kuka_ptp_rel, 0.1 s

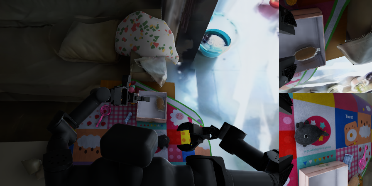R joints 4 -80 38 -107 -25 -10 39, 257 -240 97, 4 71 -70, 100 -5 0, 82. L joints -47 22 -56 -75 98 47 21, 495 -59 110, 25 -63 -74, -27 -78 57, 46. Camera -39 -16 1307, 44 -1 -90, 1 -100 1

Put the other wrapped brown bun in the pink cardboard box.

L: PTP_REL {A1 -1.36, A2 0.95, A3 -1.18, A4 -0.23, A5 -2.06, A6 1.56, A7 -2.54}
L: GRIP(52.0)
